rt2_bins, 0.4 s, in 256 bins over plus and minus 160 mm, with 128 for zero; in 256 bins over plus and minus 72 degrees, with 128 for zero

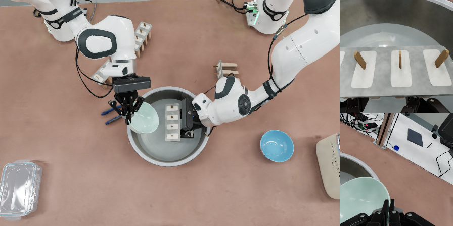R 574 -140 223, 78 -3 -63, 30 -86 41, 7. L 546 36 36, -3 -66 -75, -100 3 1, 61. Camera 830 29 1042, -32 -2 -95, 2 100 -3

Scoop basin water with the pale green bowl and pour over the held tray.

0 128 128 128 128 128 128 255 128 128 126 128 128 128 194
